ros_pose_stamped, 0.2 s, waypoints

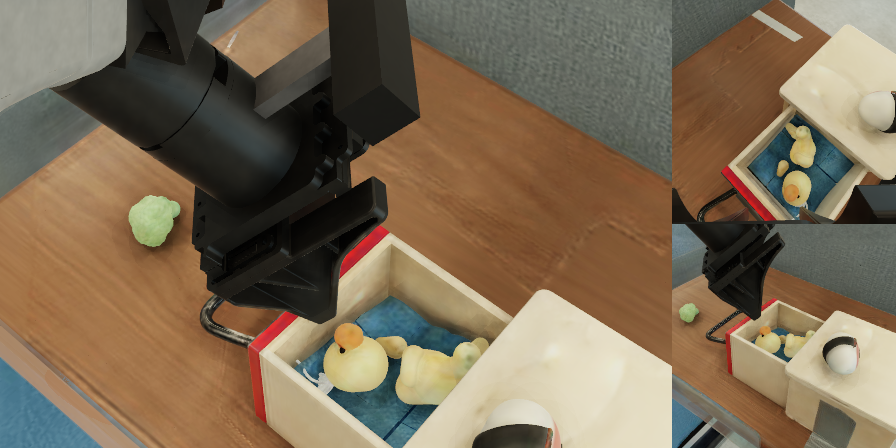R 270 42 114, 42 -50 -76, -74 -67 3, 44. Camera 23 -181 593, 47 39 -79, 64 -77 0
pose: {position: {x: 0.2703, y: 0.0418, z: 0.1143}, orientation: {x: 0.859, y: -0.377, z: 0.310, w: 0.153}}
gripper: {position: 0.0443}

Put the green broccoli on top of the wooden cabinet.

pose: {position: {x: 0.2645, y: 0.0814, z: 0.1278}, orientation: {x: 0.873, y: -0.337, z: 0.326, w: 0.133}}
